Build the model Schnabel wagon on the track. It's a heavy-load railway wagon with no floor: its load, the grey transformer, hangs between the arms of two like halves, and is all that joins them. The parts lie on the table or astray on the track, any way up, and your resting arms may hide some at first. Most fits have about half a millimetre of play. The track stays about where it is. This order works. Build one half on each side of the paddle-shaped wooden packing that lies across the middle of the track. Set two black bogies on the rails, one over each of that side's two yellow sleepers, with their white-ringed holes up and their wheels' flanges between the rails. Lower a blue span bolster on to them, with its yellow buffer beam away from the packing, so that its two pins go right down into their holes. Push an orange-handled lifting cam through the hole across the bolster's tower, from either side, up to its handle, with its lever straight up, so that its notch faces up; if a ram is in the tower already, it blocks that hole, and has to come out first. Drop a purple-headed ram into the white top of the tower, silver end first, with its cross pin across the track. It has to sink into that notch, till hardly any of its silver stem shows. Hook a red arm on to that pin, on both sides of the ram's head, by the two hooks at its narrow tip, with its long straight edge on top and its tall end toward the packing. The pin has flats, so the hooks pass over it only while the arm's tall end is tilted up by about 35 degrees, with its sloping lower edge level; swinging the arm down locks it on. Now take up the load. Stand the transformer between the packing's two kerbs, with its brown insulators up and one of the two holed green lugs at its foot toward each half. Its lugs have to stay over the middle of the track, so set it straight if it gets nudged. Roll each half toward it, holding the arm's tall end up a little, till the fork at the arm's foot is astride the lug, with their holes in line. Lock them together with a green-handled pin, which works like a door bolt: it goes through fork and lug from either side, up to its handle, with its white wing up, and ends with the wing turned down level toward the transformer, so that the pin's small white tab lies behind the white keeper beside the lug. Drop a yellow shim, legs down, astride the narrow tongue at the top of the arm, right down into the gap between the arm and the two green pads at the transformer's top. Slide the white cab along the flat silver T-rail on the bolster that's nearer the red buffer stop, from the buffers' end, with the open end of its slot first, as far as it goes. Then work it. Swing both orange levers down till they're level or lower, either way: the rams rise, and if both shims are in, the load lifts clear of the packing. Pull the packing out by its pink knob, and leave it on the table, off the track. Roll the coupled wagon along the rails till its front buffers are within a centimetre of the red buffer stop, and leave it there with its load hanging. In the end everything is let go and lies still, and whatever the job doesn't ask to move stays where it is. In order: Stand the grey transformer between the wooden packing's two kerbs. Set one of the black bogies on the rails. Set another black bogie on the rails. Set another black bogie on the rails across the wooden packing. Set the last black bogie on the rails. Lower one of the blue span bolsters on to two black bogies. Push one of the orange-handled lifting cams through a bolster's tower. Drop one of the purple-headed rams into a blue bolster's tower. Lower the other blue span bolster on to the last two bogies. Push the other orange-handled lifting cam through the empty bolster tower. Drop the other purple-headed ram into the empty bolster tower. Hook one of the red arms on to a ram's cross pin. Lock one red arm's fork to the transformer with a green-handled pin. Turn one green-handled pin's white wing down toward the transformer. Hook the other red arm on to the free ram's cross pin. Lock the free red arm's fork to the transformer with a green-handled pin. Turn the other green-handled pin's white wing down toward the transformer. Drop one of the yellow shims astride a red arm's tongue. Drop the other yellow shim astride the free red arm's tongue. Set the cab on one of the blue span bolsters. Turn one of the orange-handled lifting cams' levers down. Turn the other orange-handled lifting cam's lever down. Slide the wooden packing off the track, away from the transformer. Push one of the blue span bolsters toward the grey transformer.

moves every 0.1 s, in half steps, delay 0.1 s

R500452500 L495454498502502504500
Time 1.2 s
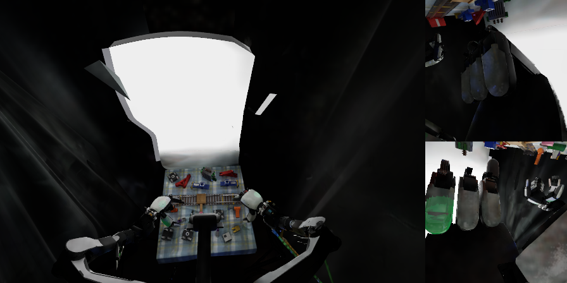C550 R527777367420556478544529415095 L449765358595532495508494600095

R499406498 L488410495504504507500
R507390505506502499500 L475410499507504514500
R519402511510506497500 L462438501504502522500
R517416507508506498500 L464462495499504525500
R511446504506504499500 L479474497498502514500
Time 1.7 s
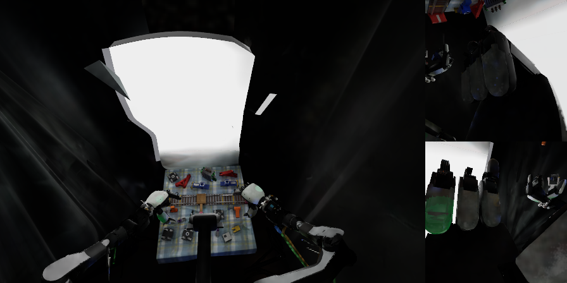C550 R527757367420556479543531415095 L445751357589545489515494599095

R520448508512508492500 L477480498499498516500
R526442512514514484500 L472486494496498524500
R524434513517514485500 L477482494497498521500
R533438517515518481500 L475480495497492526500
R541444520513522473500 L470484493496488533500
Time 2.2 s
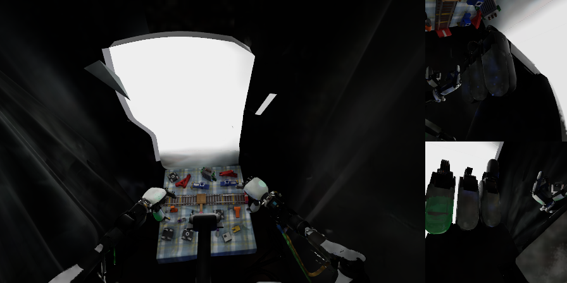C550 R531744370425566493540536416095 L439747357578561490515498599095

R539450521512524470500 L472484494497488535500
R538458522511524468500 L479488490497488535500
R533470522504520467500 L482492491495488536500
R530476521499518467500 L486492489495488534500
R521482516492516470500 L487494491494490537500
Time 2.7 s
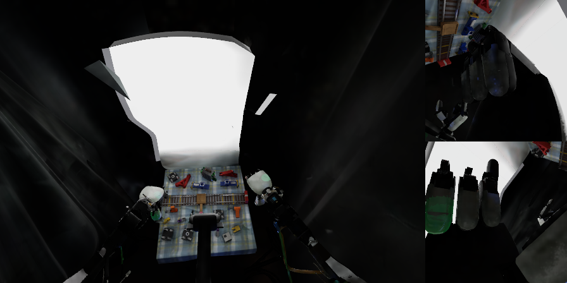C550 R542735375448585510533531411095 L431745357556583497502503600095

R526484521493514463500 L487496491494490537500
R521486519490510462500 L487500491494490537500
R518488518488508463500 L484502490492490538500
R513490518486506462500 L475504490492486538500
R513492518486506462500 L466504490493482535500
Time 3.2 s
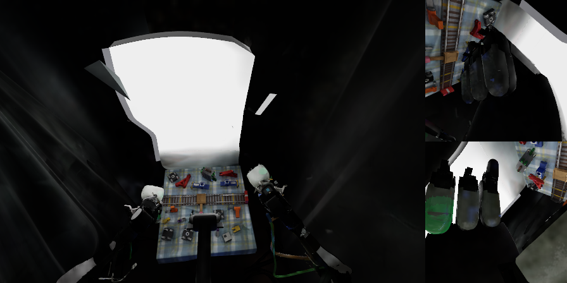C550 R549733378477597506531513406095 L424744356529596498488505599095

R512494519484506463500 L478504491495490521500
R513496516481506462500 L495504494497498508500
R513494518481508462500 L500504496
R513494518483508466500 L500504496
R504496513488504477500 L500504496
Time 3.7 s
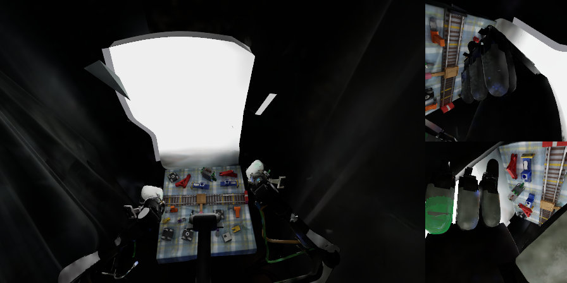C550 R555732382507600493524491403095 L422744355520598498483505598095

R503498510491504487500 L500504496
R507500510493506490500 L500502496
R512500510493508490500
R512500510492506488500
R512498510492506488500
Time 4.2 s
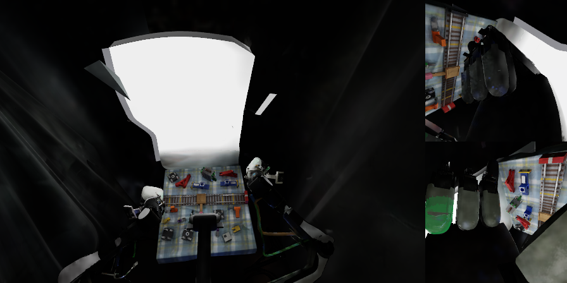C550 R557732384515598486518484403095 L422744355520598498484505598095

R511500508493506490500
R505500506495504494500
hold
hold
hold
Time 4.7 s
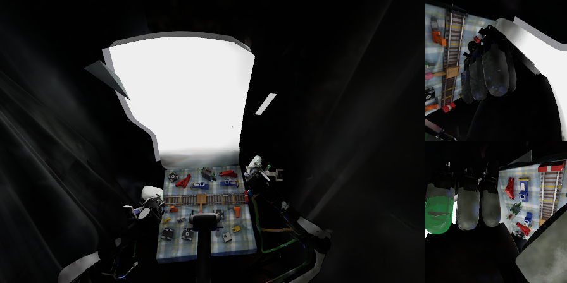C550 R559732385518597483515480403095 L422744355520598498484505598095

hold
hold
hold
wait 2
R471500496504498498500 L513500503490498494500
R441500494505494497500 L525500505483498488500
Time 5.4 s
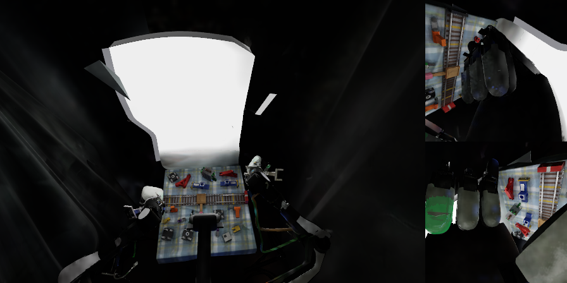C550 R558732385519597483513480403095 L422745354521598495483509598095

R416500493507490496500 L533494513482500487500
R429498497507490496500 L527492513488500490500
R433500495511486495500 L528494511487500491500
R428502495513484496500 L529498508484500490500
R419504494514482493500 L532496511483500488500
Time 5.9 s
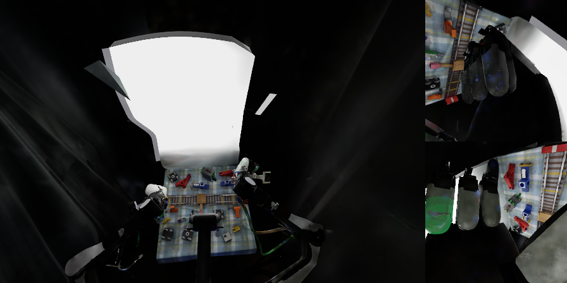C550 R543732384523597492520487403095 L429745355530593481484524596095

R433502495511484495500 L525496510487500491500
R430504495513484494500 L526496512487498491500
R428506494515482495500 L531496509483498488500
R418510492518480491500 L534496510480498487500
R438508493511484495500 L525496510488500490500
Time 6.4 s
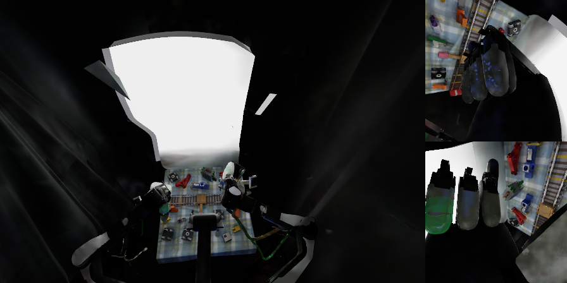C550 R527734383528596507531498405095 L436745356539586468486540591095

R438512493513484494500 L525498510487500491500
R434516493517484494500 L530500507481498489500
R428520491516482492500 L532500511481498489500
R442516491509484496500 L522500509487500493500
R456518493507488496500 L510500506
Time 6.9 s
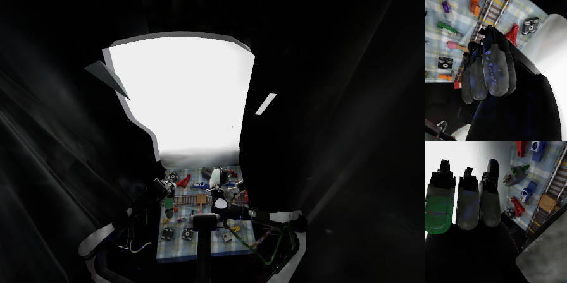C550 R513737382531593521542506410095 L442744357546578458489552585095

R467522496507492496500 L504500503
R471526496505494497500
R471522496504494498500
R477516498504496498500
R481514498502496499500
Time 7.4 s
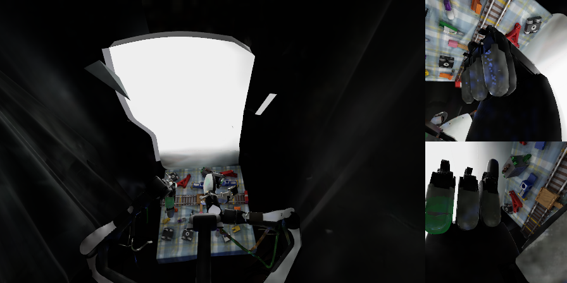C550 R507741381532591527546509412095 L442744357546578457489552584095

R486512498502496499500
R487510500
R487512500503498501500
R487512500504498500500
R490508498
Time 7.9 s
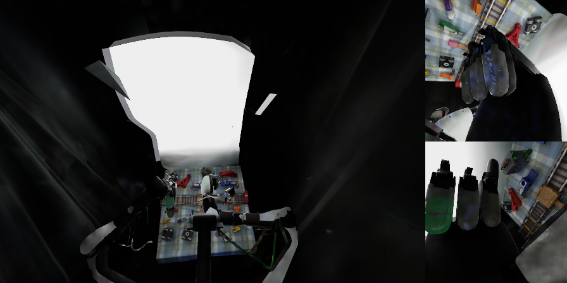C550 R504744381532590530548511413095 L442744357546578457489553584095

R495502498
hold
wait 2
R516478487494500496500 L504498507498510505500
R533456477488500495500 L509496513496520511500
R540446473487500497500 L515496517496520511500
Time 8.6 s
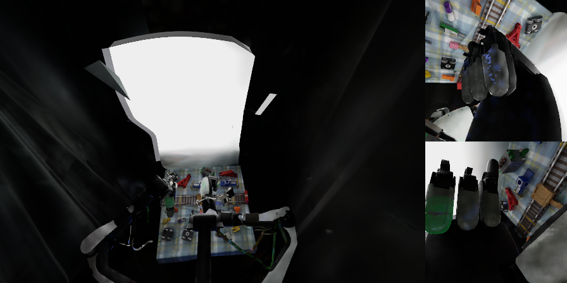C550 R505742379535590526550505414095 L442744358540579453493553584095

R554454469483504493500 L521494519496524513500
R561468461477504489500 L521494521495528516500
R547480468481504494500 L520496517496520511500
R548484467481504494500 L521496516495522512500
R556486461476502487500 L519496520494528514500
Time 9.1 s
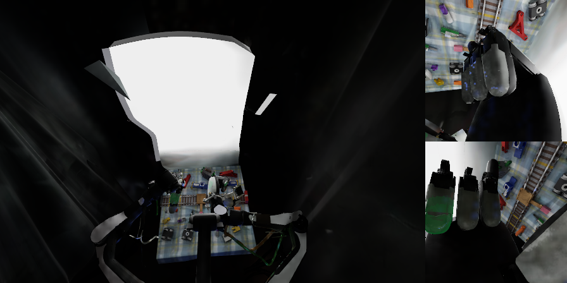C550 R516735371543590511549487414095 L445743362521580444504557582095

R545488469482504491500 L517496516496520511500
R549490469483504493500 L521496514496518509500
R555492462479502490500 L518496518496524513500
R551494463483504493500 L515498517496520511500
R554496464483504493500 L519496515496520511500
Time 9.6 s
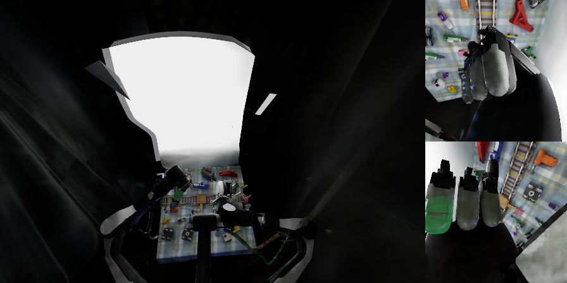C550 R527733362551586495546468417095 L448742366501579439513560579095

R558496460482502491500 L517496516495522512500
R557498458482504491500 L516496514495520512500
R561498456486506494500 L518496513495522512500
R563500455489504496500 L517496516496524513500
R561500456492504497500 L519496515495522512500
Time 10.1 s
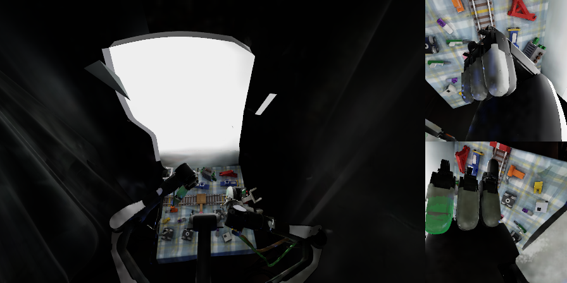C550 R539732353558580485543454422095 L451741370480576438522565573095

R539502471495504498500 L520496517496524513500
R516502487 L521496519495530516500
R504502498 L524496521494532519500
L527496522494532519500
L523496520493530517500
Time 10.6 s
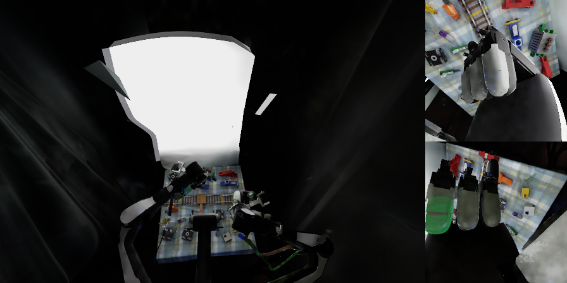C550 R544732350558579481541452422095 L454740375454568443529573562095

L520496517494526514500
L516496514496518511500
L511498508499510507500
L508498507499510507500
L507496510497516508500
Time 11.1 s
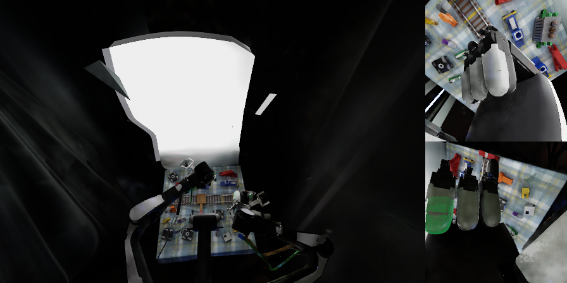C550 R544732350558579482541452422095 L457740379440561449532577555095

L510496511496518509500
L512498510496516511500
L507500505498508505500
L504500500
hold
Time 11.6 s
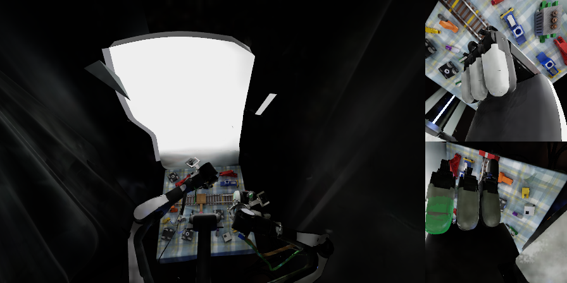C550 R544732350558579482541452422095 L459739380431556455533580550095

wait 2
R482500522502504504500 L476486501
R465500546504508509500 L453476499
R450500565505508511500 L434468497
R460498549504504507500 L448476499
R461500546504506509500 L441488498
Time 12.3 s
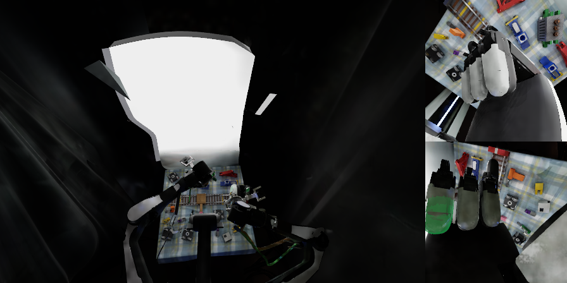C550 R538732359552583481540457419095 L450735380431556454532580550095

R458502550506514517500 L431494496
R455502554507514519500 L424494495
R458500550507514519500 L417498499
R459502547507516519500 L415502500502498499500
R464502545508516516500 L420506497
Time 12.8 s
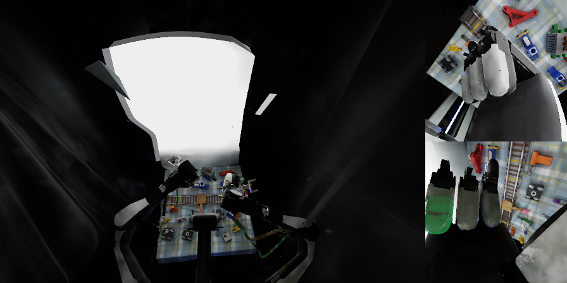C550 R530733369535592480534468412095 L435735380430556455533581549095

R465504542508516516500 L422516496
R465506542507516519500 L424526495
R466504539506514517500 L426530495
R464506545508518521500 L450520494
R460508549510522524500 L476508496
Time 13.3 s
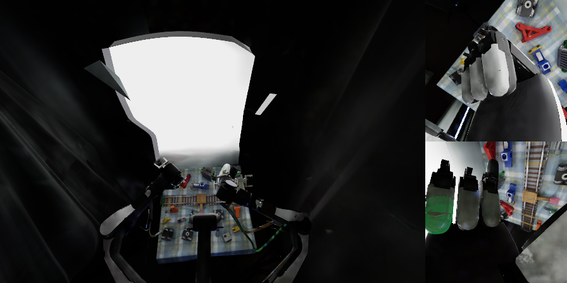C550 R522734379516597482525478406095 L419739379431556454533580550095

R459510552511524526500 L496502500
R459512552511524526500
R458514550511524526500
R460514549511524526500
R460516549511522526500
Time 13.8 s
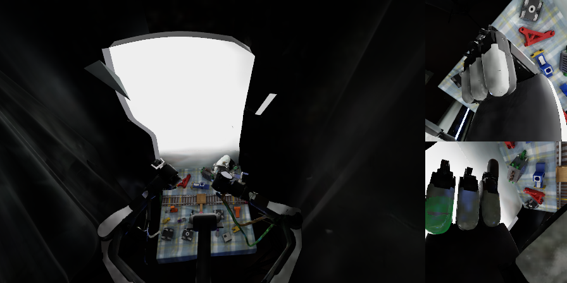C550 R513737391488599491506491401095 L418739379431557455533580550095

R461518548511522526500
R462522546511524526500
R464522545511524526500
R464526545511524526500
R464528545511524526500
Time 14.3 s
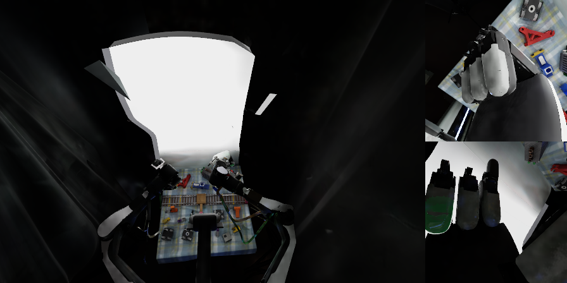C550 R505742402463593505485500401095 L418739379431557455533580550095

R463534543510522524500
R463536543510522524500
R463542543510524524500
R463546543510524524500
R462556541509522522500
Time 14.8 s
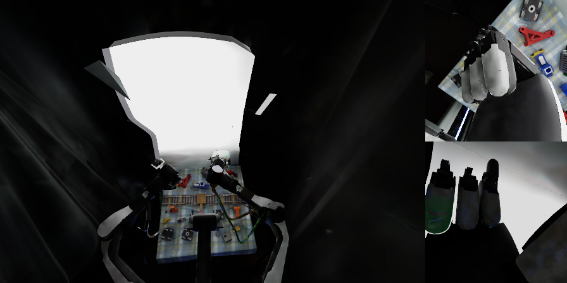C550 R497750413445580524464503407095 L418739379431557455533580550095

R463562538509520522500
R472548525505514515500
R476552519503510510500
R474560524504512513500
R474564524506512513500
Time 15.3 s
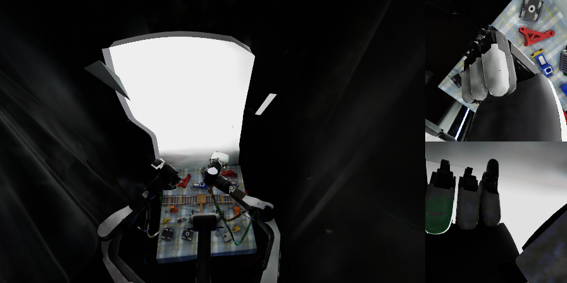C550 R491762421437568537450501413095 L418739379431557455533580550095

R481550512503506505500
R484540508501502502500
R486538507
R488536508501502502500
R490536503
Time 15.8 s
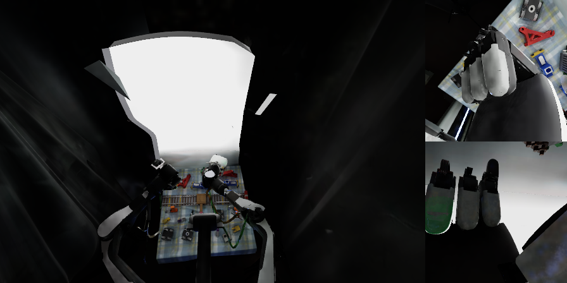C550 R489773424436565540447501415095 L418739379431557455533580550095

R489528501501500502500
R490520503
R492518502501500502500
R494518501
R494518501
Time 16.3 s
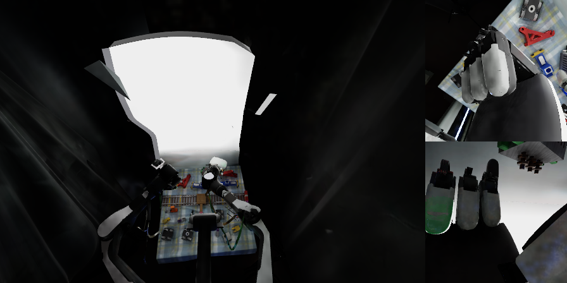C550 R488777425435564541447500416095 L418739379431557455533580550095

R494518501500502500500
R494512501
R493506499
R495502498
R496502500
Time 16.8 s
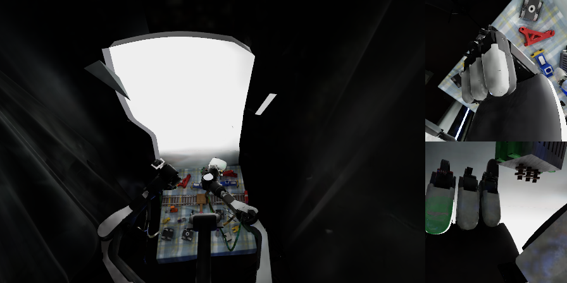C550 R487779425436564542446500416095 L418739379431557455533580550095

hold
hold
hold
hold
hold
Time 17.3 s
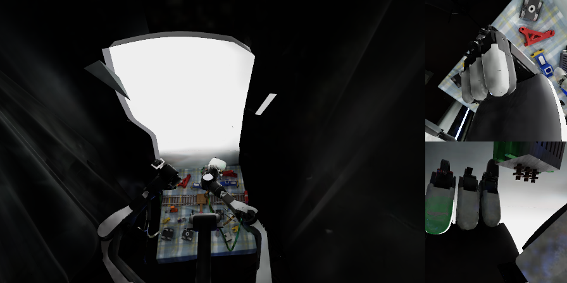C550 R487780425436564542446500416095 L418739379431557455533580550095

hold
hold
R493486504498500501483
R484472508498500501483
R479472512501500502478
R476478514503500501486
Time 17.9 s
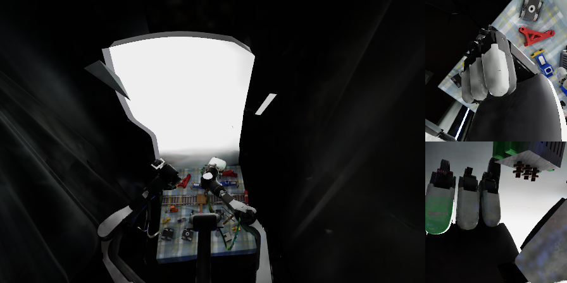C550 R486777426436564542445500416078 L418739379431557455533580550095

R485500505500500500492
R489510501
R496516500
R501518497
R501518497
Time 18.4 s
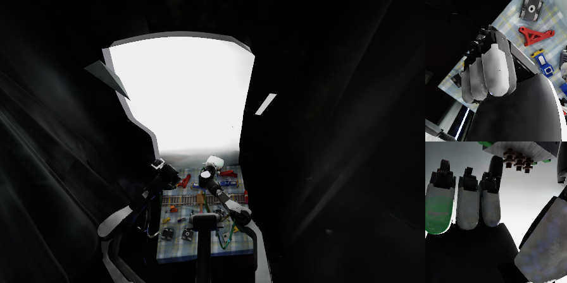C550 R484778427436564542445500416071 L418739379431557455533580550095

R502516499
R500512500
R500506500
hold
hold
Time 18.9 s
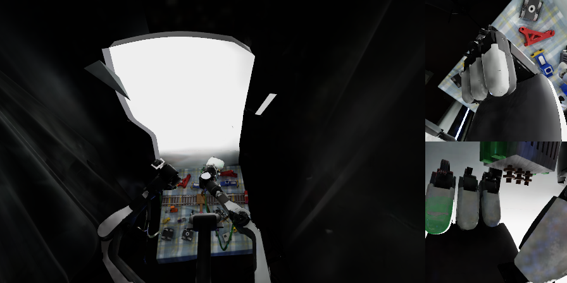C550 R484781427436564542445500416071 L418739379431557455533580550095

hold
R500498500500500500460
R500498500500500500460
R500498500500500500470
R500500500500500500489
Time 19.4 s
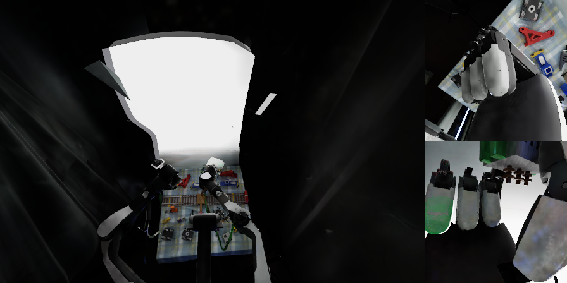C550 R484781427436564542445500416043 L418739379431557455533580550095

R500500500500500500489
R500500500500500500489
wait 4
R503470501 L528500511501490488500
R504440503500502500490 L555498522502480477500
R502444504 L549496522504486482500
R501436493504496503490 L538494519505490484500
R502438472502488499490 L531500513502486481500
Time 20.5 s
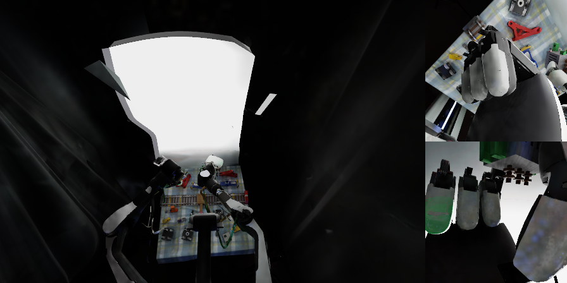C550 R483773425435565540446499416043 L427740382443565450537575554095

R500440469502486499490 L525500514502484481500
R497448459503480501490 L525498514504482480500
R495460445503474501490 L529500513504482476500
R497470450503476501490 L522500513504486480500
R496480448501474502490 L520502513504484480500
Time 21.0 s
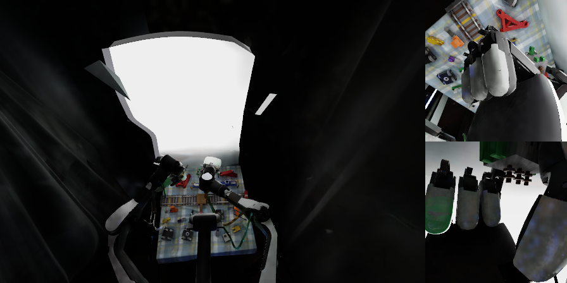C550 R479764413429565528463499407043 L432741385462574444541567561095

R495486440500470500490 L523504511502480477500
R496490451500474500490 L519502511502484481500
R491496446501474502490 L517506512502484481500
R489500438503470501490 L521512510503480479500
R495502449500476500490 L513510509503484483500
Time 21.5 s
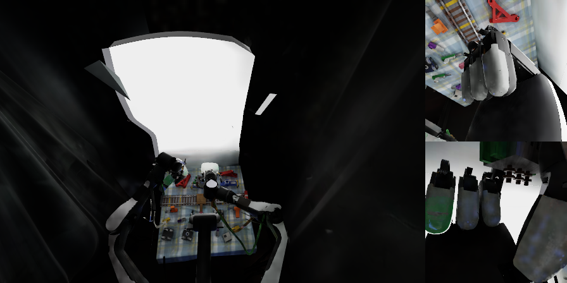C550 R476763399425565510486499401043 L438742387485579441543559569095

R493514450501478502490 L511510508503486483500
R491524446501478502490 L513512507501484479500
R493530445500478500490 L513512507502484481500
R492542466500486500490 L515516508503482479500
R496550491 L522522509503478474500
